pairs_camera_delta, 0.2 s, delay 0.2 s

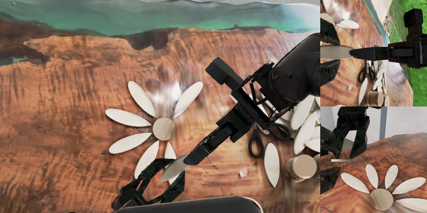R 66 116 1083, -65 60 46, 37 -27 89, 29. L 36 137 1092, 66 -55 51, 65 76 -4, 30. Camera 1187, 0 -16 -99

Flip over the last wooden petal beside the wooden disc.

R: position x=-2 y=+0 z=+0 rotation rx=+0.0 ry=-0.1 rz=+0.1 grip=+1 | L: position x=+1 y=+1 z=+0 rotation rx=-0.1 ry=+0.1 rz=+0.2 grip=-11
